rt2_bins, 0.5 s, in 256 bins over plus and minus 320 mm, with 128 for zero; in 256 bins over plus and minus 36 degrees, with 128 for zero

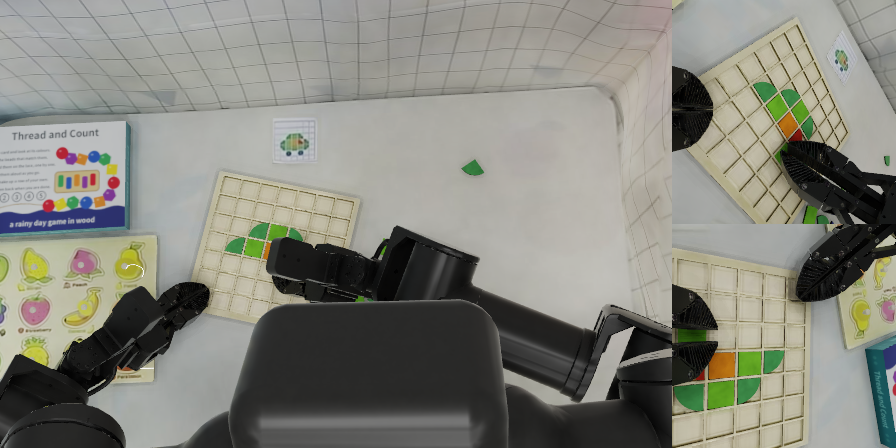R 235 81 22, 17 55 -82, 95 -30 0, 10. L 216 210 21, 41 -59 -70, -82 -57 0, 0. Camera 95 17 1264, 16 -2 -99, -10 -99 0

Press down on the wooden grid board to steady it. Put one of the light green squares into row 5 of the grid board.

0 127 126 136 127 127 109 235 128 128 128 128 128 128 255
